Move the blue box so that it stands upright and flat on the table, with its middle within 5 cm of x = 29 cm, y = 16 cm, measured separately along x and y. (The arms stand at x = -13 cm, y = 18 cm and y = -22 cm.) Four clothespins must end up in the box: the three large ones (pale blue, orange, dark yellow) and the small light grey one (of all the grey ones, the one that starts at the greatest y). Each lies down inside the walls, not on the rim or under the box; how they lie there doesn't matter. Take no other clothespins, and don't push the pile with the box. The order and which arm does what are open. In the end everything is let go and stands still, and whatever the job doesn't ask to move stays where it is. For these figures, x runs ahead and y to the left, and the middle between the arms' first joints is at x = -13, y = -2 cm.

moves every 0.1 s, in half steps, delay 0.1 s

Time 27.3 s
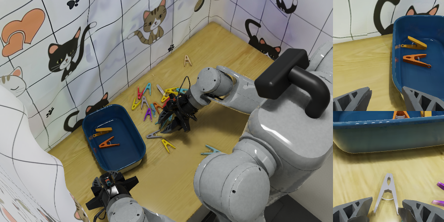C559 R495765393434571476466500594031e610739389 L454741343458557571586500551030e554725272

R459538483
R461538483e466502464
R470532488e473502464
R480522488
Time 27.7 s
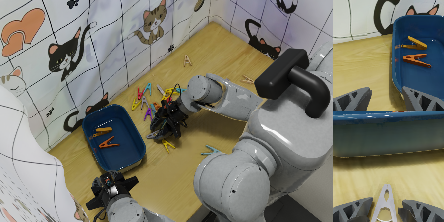C559 R487772391434571477466499594031e604740385 L454741343458557571586500551030e554725272

R491512495
R498504499
hold
hold
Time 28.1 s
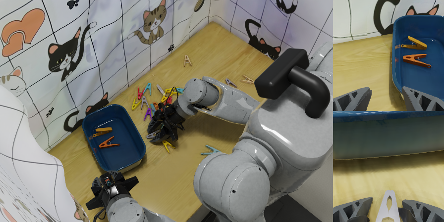C559 R486774390434571476466500594031e602740382 L454741343458557571586500551030e554725272

R500500500502502501469
R500500500502502501469
R501502498500500500482
R500502500500500500482
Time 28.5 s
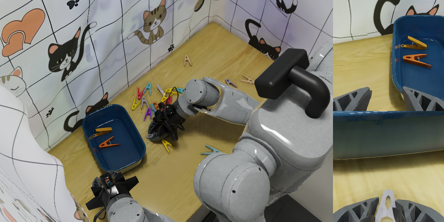C559 R486774390433571477467499594019e602740382 L454741343458557571586500551030e554725272

R500500500500500500482
R498476499
R499450498
R487410494501492504490
R478386490502484509490
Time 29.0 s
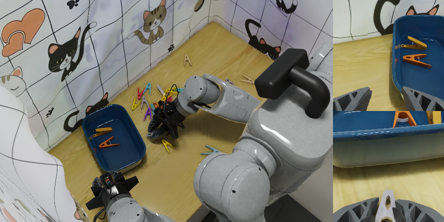C559 R486768389434571476466501594019e600740384 L454741343458557571586500551030e554725272

R456390480505466514490e431488554
R441410465506448516490e410478563
R423454454508440508490
R414488452514438502490
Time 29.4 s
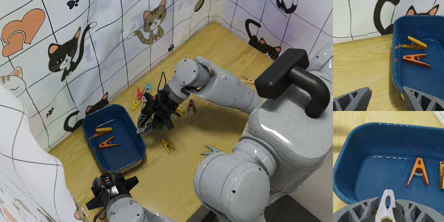C559 R477750382439567458441496580019e587736395 L454741343458557571586500551030e554725272

R417514448520438495490
R421526454525440492490e372408552
R434540459531442492490e380398538
R442552476539444494490
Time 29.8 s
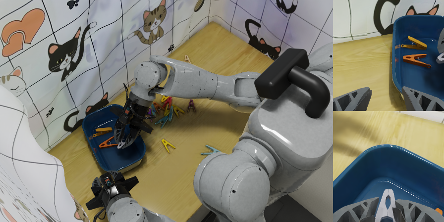C559 R462753371463575445412490546019e563722404 L454741343458557571586500551030e554725272

R456564478532456496490
R465570482525470499490
R482564491513486497490
R493548496e480474488
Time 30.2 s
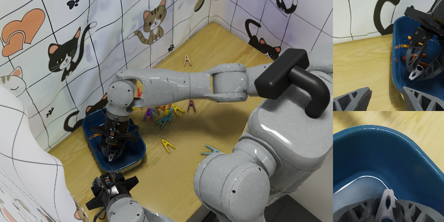C559 R454766366479585452402485517019e546707401 L454741343458557571586500551030e554725272

R498526501e493488502
R500510508
hold
hold
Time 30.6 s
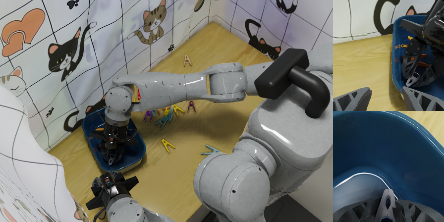C559 R454771366480586453402486516019e544705399 L454741343458557571586500551030e554725272

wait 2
R500500500500500500516
R500502500500500500516
R504480501500500500513
R506458502
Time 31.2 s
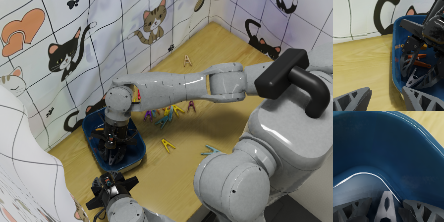C559 R454770366480586453402486516033e544705400 L454741343458557571586500551030e554725272

R534432505509492498500
R561418510518484496500e524492573
R591428514532468498500e526478588
R614450529547454496500
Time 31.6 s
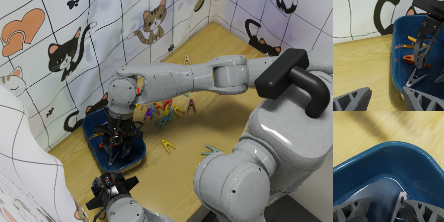C559 R463757367486590459401488507033e548704410 L454741343458557571586500551030e554725272

R626466524542450499500
R629476523534450503500
R634492532528448503500
R635496528522446502500
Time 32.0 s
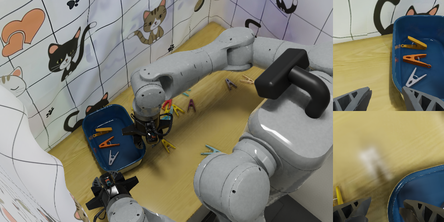C559 R488751371496598481405491470033e554696427 L454741343458557571586500551030e554725272

R636506525516442500500e554454569
R635510520511436499500e556458561
R625522520504432493500
R616530515501430488500
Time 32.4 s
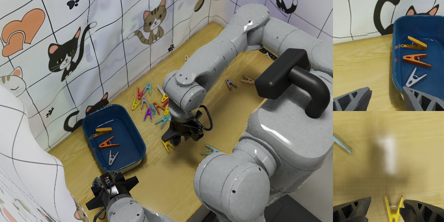C559 R515752375502599490428495431033e564688439 L454741343458557571586500551030e554725272

R597546508498438483500
R585556500495442480500e506482508
R559552497496460482500e489474501
R536540506501474488500
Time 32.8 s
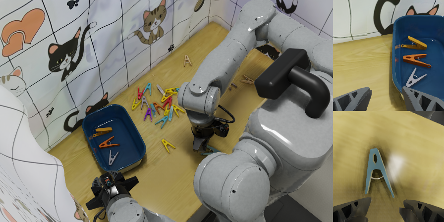C559 R534762376519598493466499406033e569687443 L454741343458557571586500551030e554725272

R516522502500488494500
R506508500e494492498
Re494490498
hold
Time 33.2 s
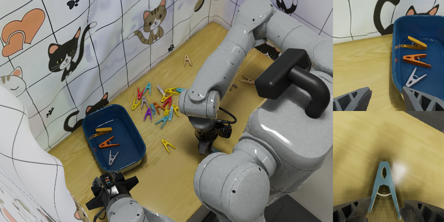C559 R536765376521597493472500404033e568685443 L454741343458557571586500551030e554725272

hold
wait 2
R517510498
R536518497
R539532494e499488504
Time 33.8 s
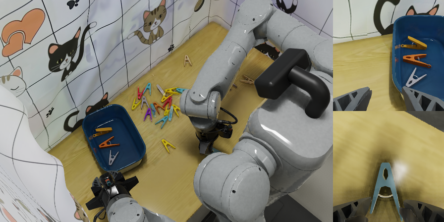C559 R538766376521598494471500404033e568685443 L454741343458557571586500551030e554725272

R529542493e488484497
R514536504
R510526503
R504514501e491492495
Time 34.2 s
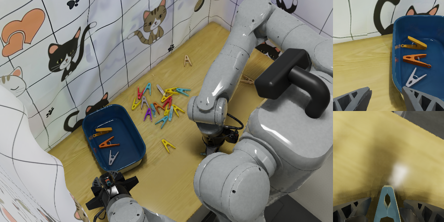C559 R542773375521597493471500404033e568683443 L454741343458557571586500551030e554725272

R502506499e490488497
hold
hold
hold
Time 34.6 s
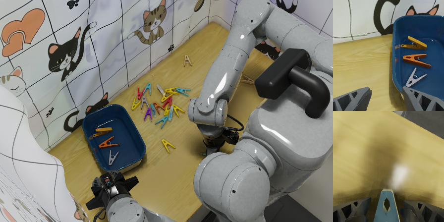C559 R543774375522597493471500404033e567683443 L454741343458557571586500551030e554725272

hold
R499500502500500500467
R499500502500500500467
R500500500500500500480
R500500500500500500481
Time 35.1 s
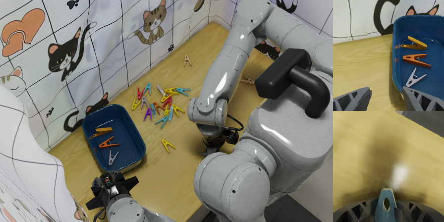C559 R543774375522597493471500404020e566682443 L454741343458557571586500551030e554725272

R500500500500500500481
R500500500500500500481
R494474498
R488450499
R449424497497514495490
R418410496496526491490e463432484
R381416497497534495490e452430472
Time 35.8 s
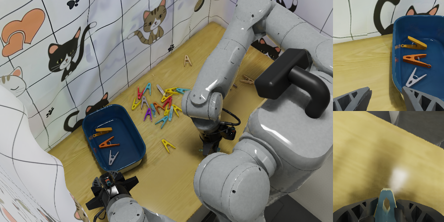C559 R538764374526596490465500406020e564677442 L454741343458557571586500551030e554725272

R368428497498538499490
R364442496499540502490
R363448492501540502490e447464450
R362458489503540505490e443464441
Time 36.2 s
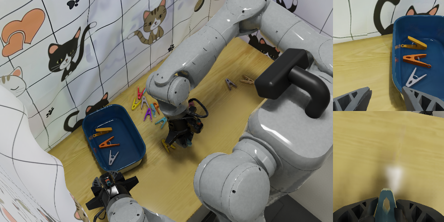C559 R510749372524595480438499422020e554668434 L454741343458557571586500551030e554725272

R358466495506542508490
R361492493509550511490
R362510489513556512490
R387554488516552511490
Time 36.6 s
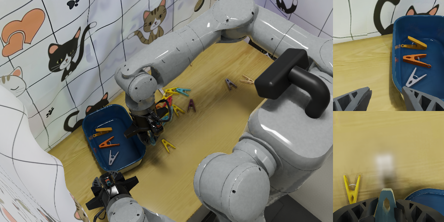C559 R485746372512597480417498444020e544666423 L454741343458557571586500551030e554725272

R408588489516548509490
R448606492510526503490
R473604493502508499490
R493582496
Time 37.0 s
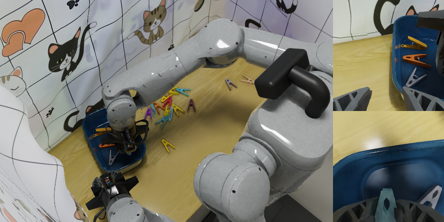C559 R468762371502599487406497467020e537674408 L454741343458557571586500551030e554725272

R500562494
R501532496
R503512497
hold
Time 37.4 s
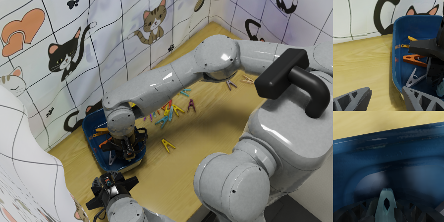C559 R468772371503599487405498468020e536681403 L454741343458557571586500551030e554725272

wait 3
R501502498500500500514
R501502498500500500514
R501478498500500500512
R502452501
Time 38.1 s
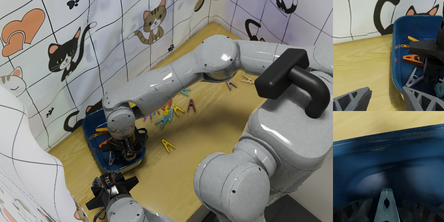C559 R468772370503599487405498468032e536680403 L454741343458557571586500551030e554725272

R505410504
R513382506
R533386507496516499500e528444572
R556402509492530498500e542456588
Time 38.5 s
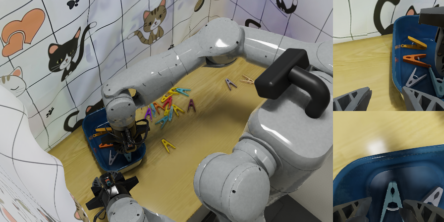C559 R471755370503599486404499470033e538672411 L454741343458557571586500551030e554725272

R579432507486542498500
R589450508484550498500
R576468508486536496500
R553476504492518500500
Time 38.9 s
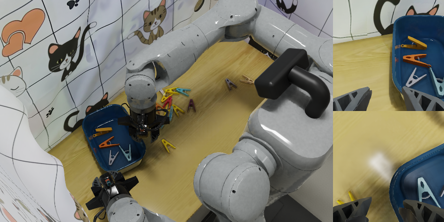C559 R488741372499597476400500503033e549667430 L454741343458557571586500551030e554725272

R527488499496508501500
R511496499
hold
hold
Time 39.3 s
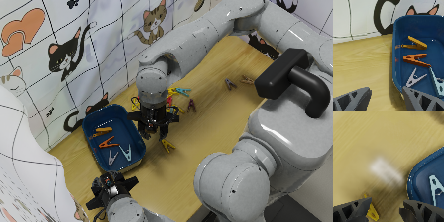C559 R491740372498597475400500507033e554667434 L454741343458557571586500551030e554725272

hold
hold
hold
hold
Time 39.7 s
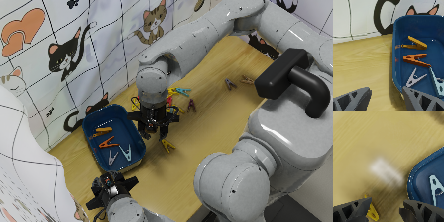C559 R491740372498597475400500507033e554667434 L454741343458557571586500551030e554725272

hold
hold
hold
hold
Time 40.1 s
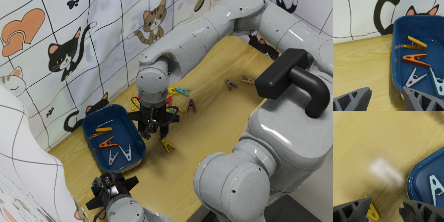C559 R491740372498597474400500507033e554667434 L454741343458557571586500551030e554725272

hold
hold
hold
hold
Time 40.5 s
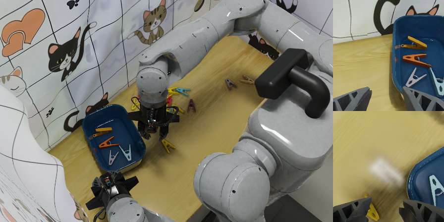C559 R491740372498597474400500507033e554667434 L454741343458557571586500551030e554725272

done
